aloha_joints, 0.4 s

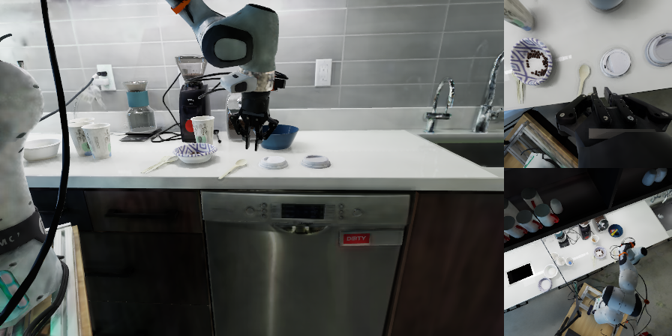R joints 49 13 -46 -126 34 135 120, 560 85 83, 6 25 -96, 65 -74 -15, 24. Camera 141 -564 297, 51 79 -34, 84 -55 -3
[0.862, 0.230, -0.802, -2.201, 0.596, 2.359, 2.096, 0.27]

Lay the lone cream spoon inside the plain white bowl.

[1.033, 0.123, -0.856, -2.330, 0.278, 2.446, 2.534, 0.27]
